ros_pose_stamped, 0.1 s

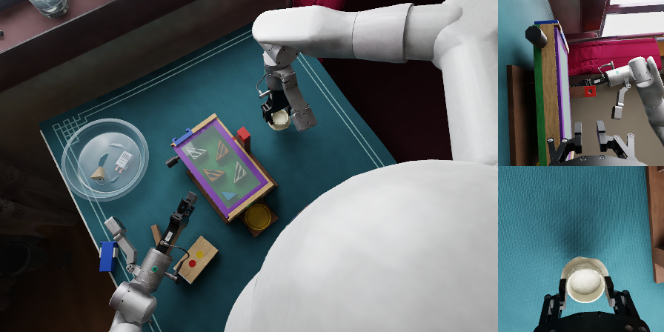R 401 -205 66, -22 1 -98, 2 100 1, 47. L 311 103 113, 53 -85 0, -1 -1 100, 19. Camera 124 56 916, 22 -14 -97, -52 -86 0
right_pose: {position: {x: 0.4006, y: -0.2052, z: 0.0656}, orientation: {x: -0.011, y: -0.994, z: -0.006, w: 0.109}}
right_gripper: {position: 0.0467}
left_pose: {position: {x: 0.3107, y: 0.1034, z: 0.1126}, orientation: {x: 0.680, y: 0.193, z: 0.199, w: 0.678}}
left_gripper: {position: 0.0193}

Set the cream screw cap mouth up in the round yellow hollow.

right_pose: {position: {x: 0.4028, y: -0.2065, z: 0.0701}, orientation: {x: -0.010, y: -0.994, z: -0.004, w: 0.106}}
right_gripper: {position: 0.0357}
left_pose: {position: {x: 0.3107, y: 0.1032, z: 0.1126}, orientation: {x: 0.680, y: 0.194, z: 0.199, w: 0.678}}
left_gripper: {position: 0.0197}
